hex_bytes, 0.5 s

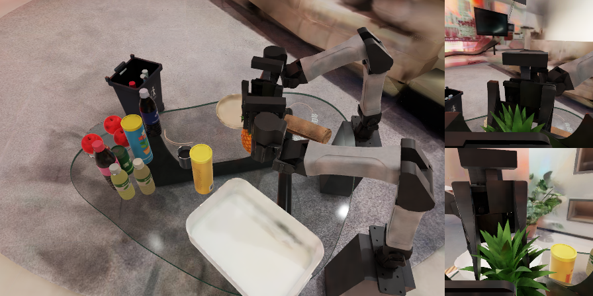R 99 622 596, -35 2 -94, -93 5 35, 72. L 115 580 593, 9 0 100, 100 -3 -9, 50. Camera 869, 0 78 62, 100 0 0

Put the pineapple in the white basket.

7C47F553660775F83100B81178C513AAF8177F0FFF
